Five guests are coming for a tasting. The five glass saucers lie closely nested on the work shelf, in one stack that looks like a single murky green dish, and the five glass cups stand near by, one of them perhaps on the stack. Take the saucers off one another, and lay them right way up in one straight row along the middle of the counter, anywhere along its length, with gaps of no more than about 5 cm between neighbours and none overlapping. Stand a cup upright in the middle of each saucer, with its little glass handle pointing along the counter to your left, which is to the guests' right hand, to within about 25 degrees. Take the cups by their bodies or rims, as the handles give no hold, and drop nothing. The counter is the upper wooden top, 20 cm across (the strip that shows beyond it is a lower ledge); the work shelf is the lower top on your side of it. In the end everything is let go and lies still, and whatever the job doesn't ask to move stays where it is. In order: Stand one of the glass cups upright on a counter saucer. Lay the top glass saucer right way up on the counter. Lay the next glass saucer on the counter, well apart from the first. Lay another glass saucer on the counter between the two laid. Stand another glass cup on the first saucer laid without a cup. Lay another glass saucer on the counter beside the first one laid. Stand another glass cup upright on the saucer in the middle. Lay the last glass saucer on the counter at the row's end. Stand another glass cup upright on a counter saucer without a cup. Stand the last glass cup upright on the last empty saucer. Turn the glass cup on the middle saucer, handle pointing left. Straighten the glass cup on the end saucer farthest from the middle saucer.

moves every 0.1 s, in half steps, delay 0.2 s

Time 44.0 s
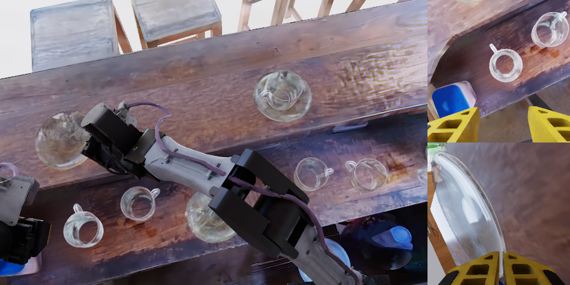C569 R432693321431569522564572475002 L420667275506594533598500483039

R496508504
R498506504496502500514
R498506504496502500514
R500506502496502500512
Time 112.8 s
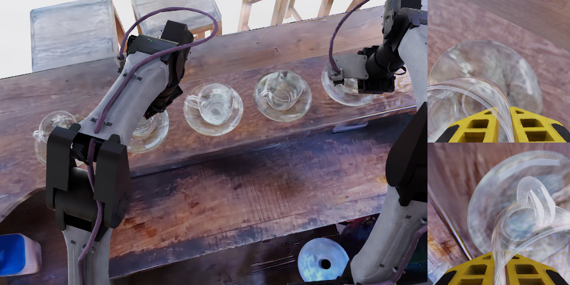C569 R587683359501599514502486599005 L463685346466593514572516568008

R503508512 L502512500498500502521
R503502512506504500495 L502512496
R503498510506504500529 L508494495
R503498508504504500529 L513480493
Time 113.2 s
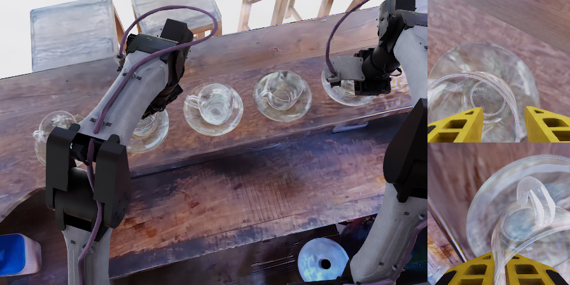C569 R586686359501599512501488599005 L463684346466593515572515568034

R502494506504504500522 L519462490498500502505
R502492502 L519456486496500502505
R500478496 L518466481494500502500
R500462494 L514476479494502502500
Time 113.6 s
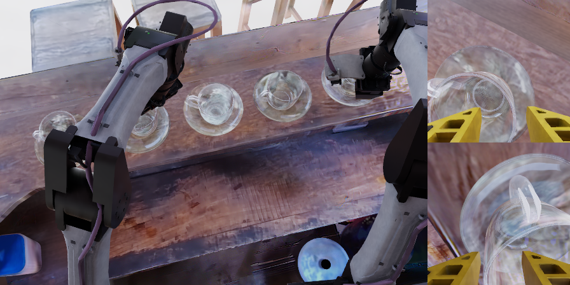C569 R587685360501599514501486599033 L464680347466593515572514568037

R501444490500502500506 L498478476492506501500
R499432482498502502506 L484470477490512499500
R496440476 L458456472490524497506
R492450473 L440448469490534495506
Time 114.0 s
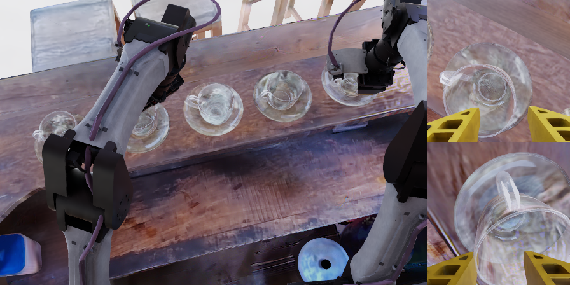C569 R587681362501599517502483599037 L465674345466593515572516567039

R473456468496506504500 L407458460487544493507
R453450464498508504500 L391476457483554493500
R417438459500514506505 L389510459479562492500
R391434453501516508505 L393534463479566492500
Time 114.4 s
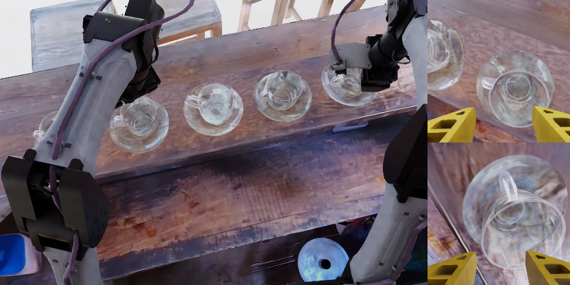C569 R586676360501599515503485599038 L453663340470594516580516557047

R364450443499522510505 L414554475483564491500
R351468436495528512500 L431562484487560491500
R345484437495532512500 L458560501493548491500
R344492441497536512500 L475556508497540492500
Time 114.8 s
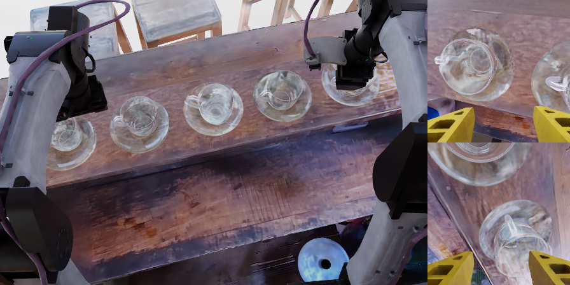C569 R570667357499598518506482598044 L434664332475596512590519538048

R348498443499538512500 L493544515500528494500
R351500452501540512500 L503540514502520494500
R355502462505542510505 L509530513502512494500
R358504468505542510505 L509526509502508494500
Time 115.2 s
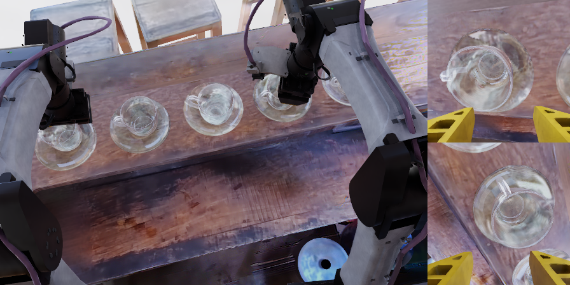C569 R538666347494599515516486598045 L426671330479597511596518520048

R376516476505538508500 L509522509500504494500
R391528485505536506500 L507522507500504496500
R420538499506532504500 L508520505
R441540507504528502500 L508520505
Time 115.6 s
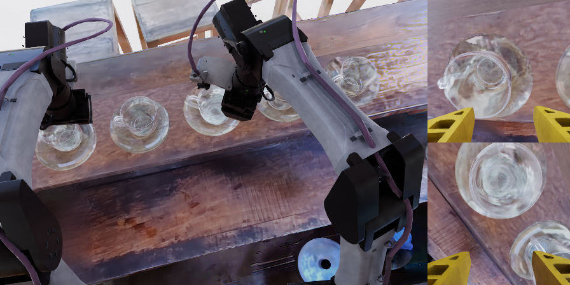C569 R513667340490598517529487595049 L426672331480597513597518517048

R469532514506522500500 L508520503
R487524517506516500500 L506516502
R497514516506510498500 L504510502
R503512512504508498500 L502508502
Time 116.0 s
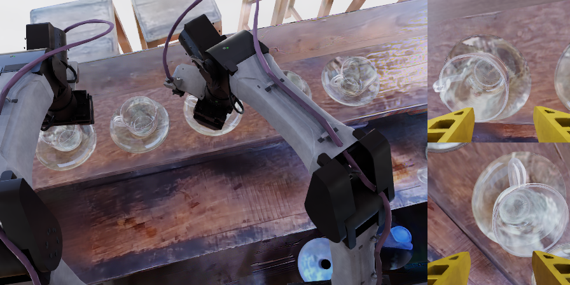C569 R503672338490598517537488592049 L426673332481597513597517516048

R505514508504506496500 L502508500
R503514508504504496500 L502508498
R505514508 L500506498
R506514504 L500506498
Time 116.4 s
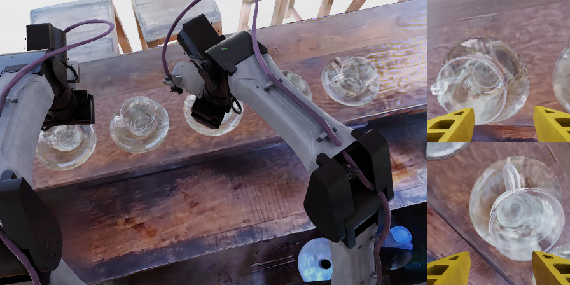C569 R502672339490598519540486591049 L427674332482597514597516516048

R506514502 L500506498
R504514500 L502504498
R502508500
R500504500
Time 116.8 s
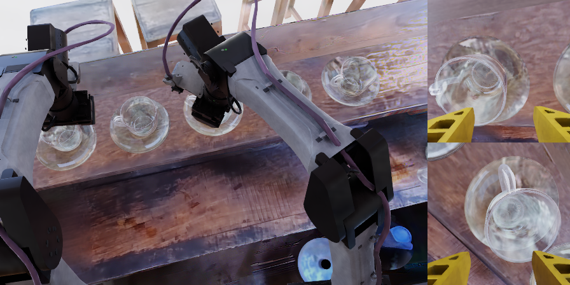C569 R502673340491597521541485590049 L427674332482597514597516516048

R500502498
hold
hold
hold
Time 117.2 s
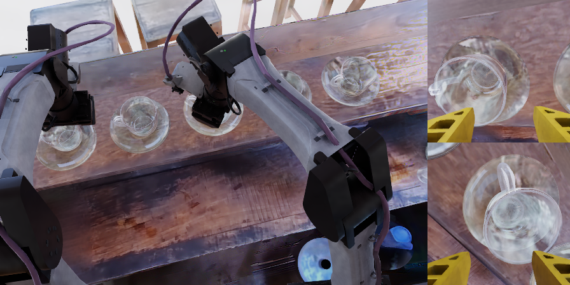C569 R502674340492597521541484590049 L427674332482597513597516516048

hold
R496504498 L498506500500496500500
R490510495498502502500 L498512500500494500500
R482524495498504502496 L494530502500490500496
R476536494 L492544505500486500500
R478552500500504500489 L489554511502488500490
R483560509500504500491 L487556517504490500492
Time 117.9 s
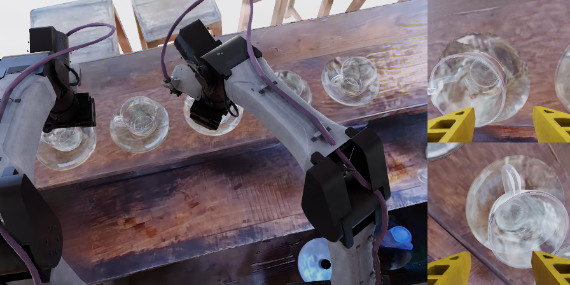C569 R501676339492598520542485590047 L427677331482598512597516517046

R491550515502504502491 L484544519506492502493
R495538518 L482530519508494503500
R497516516504502502484 L485512517508494503485
R497502516504502502487 L487502513508496503486
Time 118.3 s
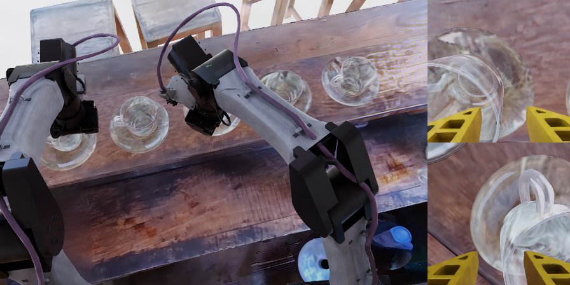C569 R499684339493598518542486590036 L427685331482598509597516519036

R499498512504502502493 L489498511506496502493
R499496510 L491500507504496502500
R501496508 L492500505
R502496506 L492500505
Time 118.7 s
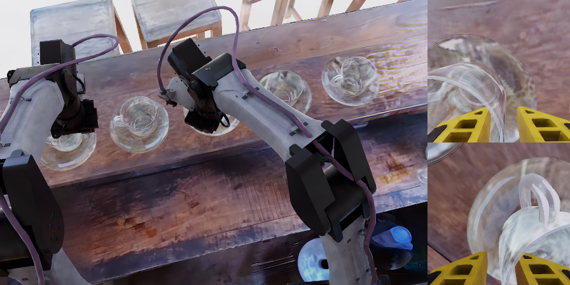C569 R498687340492598519543486589021 L426687332482598510597516520021

R502496506502500502487 L494500505504496500487
R502496504502500500487 L494500503502496500487
R502496502500500502485 L496500502502498500486
R500498500500500500492 L500500500500500500493
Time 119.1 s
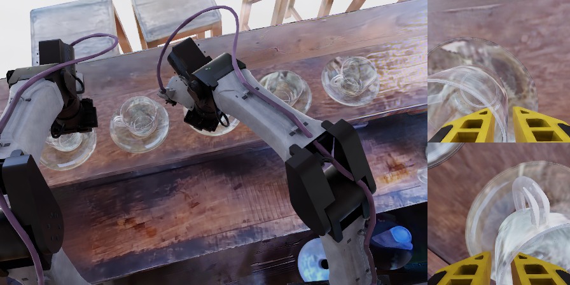C569 R498687340492598520543485589011 L425687333482598512596516521011

R500498500500500500493 L502500500500500500495
R500498498500498500494 L502500500500500500495
R500488500500500502494 L500492500502500500495
R500478502502500502494 L500482502
R498462502504500504494 L502468502506500500495
R498446502506500504494 L500454502508500501495
R500448500506492504494 L500456498506500500495
R500452502506484504494 L501458492506500500495
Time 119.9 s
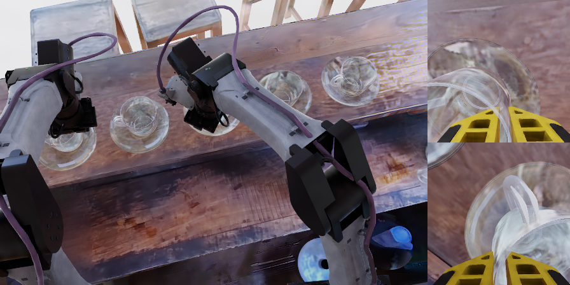C569 R498687340492598521543485589006 L425687333481598512596516522006

R504456502505466506494 L501462482
R508458501505452506494 L500466472504500500495
R510462499506442504494 L500472478
R510466495506438504494 L497480492504500500495
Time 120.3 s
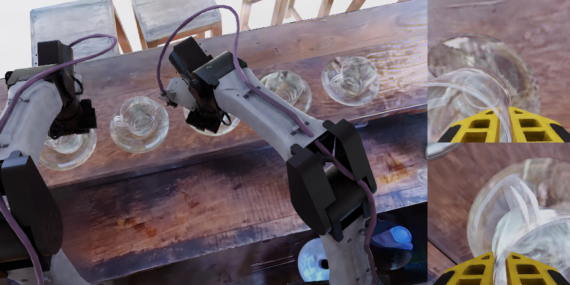C569 R499686340492598518536486592006 L425687331482598510596516522006

R502472498506446504494 L496482502
R496478502505456506494 L498486506
R490482505503470506494 L498486506
R487486507503480506494 L498484506
